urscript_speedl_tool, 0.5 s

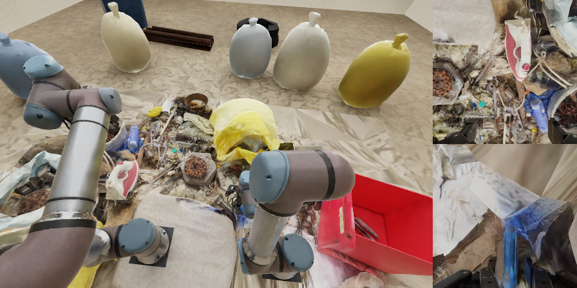R 164 1016 354, 2 100 -5, -85 -1 -52, 37. L -455 554 535, 4 97 25, -99 0 15, 88. Camera 1051, 2 78 62, 100 -2 0

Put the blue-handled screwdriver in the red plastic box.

speedl(in_tool([-0.001, 0.000, 0.019, 0.00, 0.00, 0.00]), a=5) # right
rq_move(148) # right
speedl(in_tool([0.000, 0.000, 0.000, 0.00, 0.00, 0.00]), a=5) # left
rq_move(0) # left
